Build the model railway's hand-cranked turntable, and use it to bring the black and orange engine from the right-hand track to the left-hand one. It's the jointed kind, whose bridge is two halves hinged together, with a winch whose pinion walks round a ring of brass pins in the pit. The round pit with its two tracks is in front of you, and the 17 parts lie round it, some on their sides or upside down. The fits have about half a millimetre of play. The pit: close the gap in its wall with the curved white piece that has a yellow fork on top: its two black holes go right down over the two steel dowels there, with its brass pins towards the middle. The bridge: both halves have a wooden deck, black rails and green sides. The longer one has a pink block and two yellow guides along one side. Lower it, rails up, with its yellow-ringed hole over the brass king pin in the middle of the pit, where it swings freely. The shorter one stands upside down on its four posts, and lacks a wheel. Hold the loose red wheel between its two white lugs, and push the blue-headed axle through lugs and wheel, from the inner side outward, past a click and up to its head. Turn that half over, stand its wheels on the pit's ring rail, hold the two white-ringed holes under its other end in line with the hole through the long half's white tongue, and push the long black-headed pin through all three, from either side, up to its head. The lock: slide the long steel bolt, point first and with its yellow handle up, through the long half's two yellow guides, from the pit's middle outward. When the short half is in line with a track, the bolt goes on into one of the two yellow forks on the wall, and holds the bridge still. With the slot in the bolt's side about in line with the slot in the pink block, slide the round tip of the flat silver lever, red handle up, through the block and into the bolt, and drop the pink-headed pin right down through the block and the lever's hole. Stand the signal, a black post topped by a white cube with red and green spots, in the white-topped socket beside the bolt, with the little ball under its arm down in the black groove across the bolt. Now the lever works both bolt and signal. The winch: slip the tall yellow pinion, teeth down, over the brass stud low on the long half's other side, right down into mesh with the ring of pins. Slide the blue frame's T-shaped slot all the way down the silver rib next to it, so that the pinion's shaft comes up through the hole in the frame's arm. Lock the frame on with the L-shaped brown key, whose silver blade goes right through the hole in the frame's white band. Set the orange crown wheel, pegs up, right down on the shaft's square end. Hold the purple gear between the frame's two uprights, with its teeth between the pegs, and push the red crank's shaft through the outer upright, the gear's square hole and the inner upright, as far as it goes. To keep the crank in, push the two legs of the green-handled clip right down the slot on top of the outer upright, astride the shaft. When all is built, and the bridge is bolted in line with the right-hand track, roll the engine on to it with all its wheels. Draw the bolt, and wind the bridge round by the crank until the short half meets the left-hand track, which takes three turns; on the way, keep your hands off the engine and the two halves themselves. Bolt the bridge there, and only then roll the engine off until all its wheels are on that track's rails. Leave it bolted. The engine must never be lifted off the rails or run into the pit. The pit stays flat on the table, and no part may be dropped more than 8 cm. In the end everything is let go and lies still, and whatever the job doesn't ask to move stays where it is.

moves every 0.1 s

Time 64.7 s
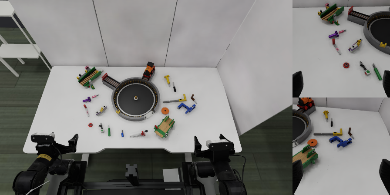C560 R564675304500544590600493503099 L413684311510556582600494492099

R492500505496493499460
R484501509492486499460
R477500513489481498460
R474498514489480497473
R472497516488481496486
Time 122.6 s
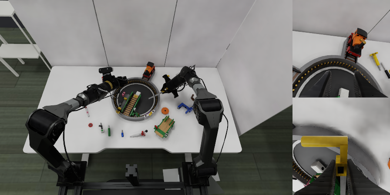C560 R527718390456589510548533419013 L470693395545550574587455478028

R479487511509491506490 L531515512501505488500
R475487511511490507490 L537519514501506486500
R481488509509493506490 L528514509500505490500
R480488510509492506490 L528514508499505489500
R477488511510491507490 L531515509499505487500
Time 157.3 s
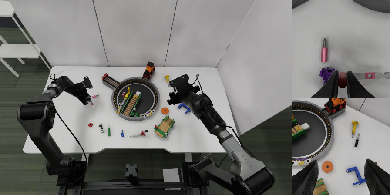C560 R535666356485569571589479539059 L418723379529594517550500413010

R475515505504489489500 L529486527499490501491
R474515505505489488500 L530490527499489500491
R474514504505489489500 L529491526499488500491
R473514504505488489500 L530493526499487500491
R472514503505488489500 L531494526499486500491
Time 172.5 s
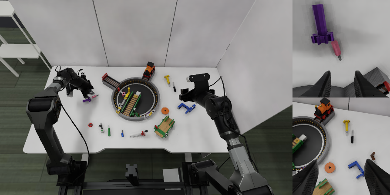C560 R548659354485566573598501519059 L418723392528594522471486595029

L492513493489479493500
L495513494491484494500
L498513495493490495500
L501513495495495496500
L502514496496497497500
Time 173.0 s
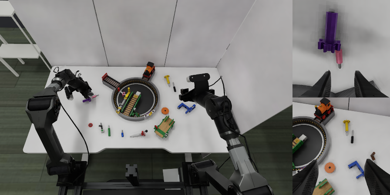C560 R548659354485566573598501519059 L416726391528594520456495589029

L503515497497498498500
L502514497498498498500
L502511498
L502508498
L501506498
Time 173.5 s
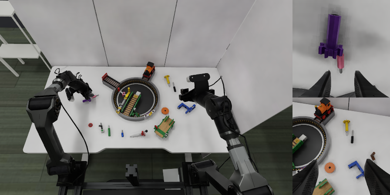C560 R548659354485566573598501519059 L416729391528594520454495589029

L501505498
L501506497
L501505497
L501503498
hold
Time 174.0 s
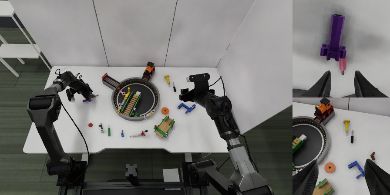C560 R548659354485566573598501519059 L417730391530594519453497588029

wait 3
L501505501
L502510501
L502512501
L501509501
L501508501
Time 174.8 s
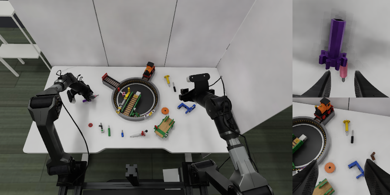C560 R548659354485566573598501519059 L417734391530594518453498588029

L502508502
L502509502
L502509501
L503507501
L503506501
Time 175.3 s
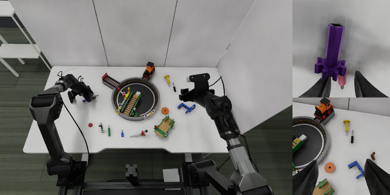C560 R548659354485566573598501519059 L417737391530594518453498588029

L503504501
L503502500
L503501500
L503500500
L503500500
L503500500
L503500500
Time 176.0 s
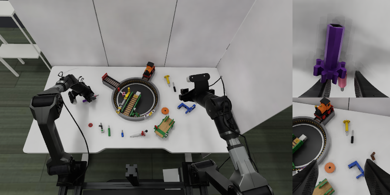C560 R548659354485566573598501519059 L417738391530594518453498588029

hold
hold
hold
hold
hold
L500500500500500500471
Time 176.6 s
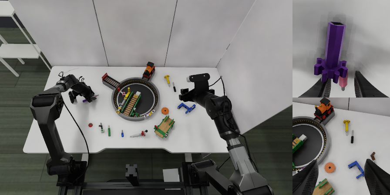C560 R548659354485566573598501519059 L418738391530594518453498588022

L500500500500500500471
L500500500500500500485
L500500500500500500491
L500500500500500500491
L500500500500501500491
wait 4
L500488500
L500477500
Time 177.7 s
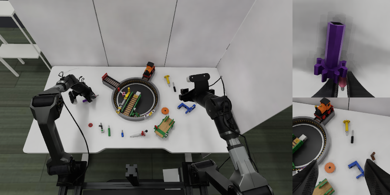C560 R548659354485566573598501519059 L418737391530594518454498589010

L502468501505505504491
L503462502511509508491
L505467502514514511491
L505474502515516512491
L505480503516517513491
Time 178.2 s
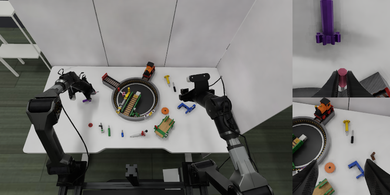C560 R548659354485566573598501519059 L421726392525593527468482593010

L505482504516518513491
L505483504516518514491
L505483505516518514491
L506484505516518514491
L506484505516518514491
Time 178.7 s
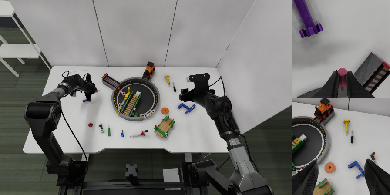C560 R548659354485566573598501519059 L424721392518590540495460592010

L507484506516519514491
L507484506516519514491
L508484506516519514491
L509485506516519514491
L509485506516519514491
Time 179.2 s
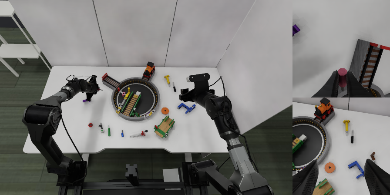C560 R548659354485566573598501519059 L429717393515584552526446580010

L510485506516519514491
L510484506516519514491
L511484506516519514491
L512484506516519514491
L513485505516519514491
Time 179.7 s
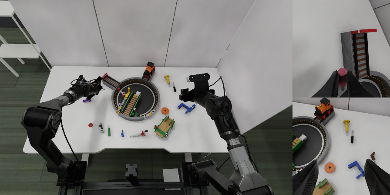C560 R548659354485566573598501519059 L434714394516576563554440559010

L514485505517520514491
L515485505517520514491
L516485505517520513491
L516485505517519513491
L517485504517519513491
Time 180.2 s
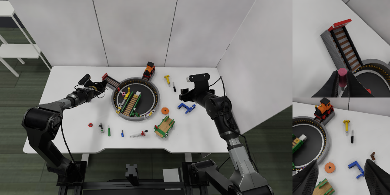C560 R548659354485566573598501519059 L440712394522567571576443531010

L518485504517519513491
L519485503517519513491
L519485503517519512491
L520487502517519512491
L521488501517519512491
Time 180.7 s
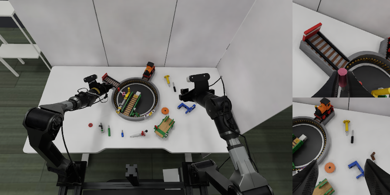C560 R548659354485566573598501519059 L447709395530556577589454499010

L523491500517519512491
L523494499517519512491
L524496498516520512491
L524496497517520512491
L525496496517520511491
